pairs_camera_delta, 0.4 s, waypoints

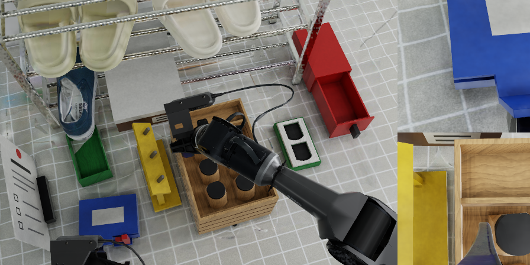R 5 11 926, -13 -1 99, 96 -26 12, 54. L -213 256 942, -2 -23 97, 100 -2 2, 0. Camera 997, 0 -44 -90

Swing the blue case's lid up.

R: position x=+0 y=+0 z=+0 rotation rx=+0.0 ry=+0.0 rz=+0.0 grip=+1 | L: position x=-2 y=-32 z=-36 rotation rx=-0.1 ry=-0.6 rz=+0.5
